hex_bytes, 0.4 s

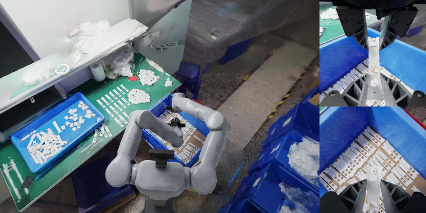R 134 1139 710, 0 97 26, 100 0 -1, 18. L 133 1157 652, 2 50 86, 100 0 -2, 17. Camera 1506, 1 83 56, 100 -1 0

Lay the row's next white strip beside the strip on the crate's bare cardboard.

7FC801804800808802FFF7FE8017FB800800800921
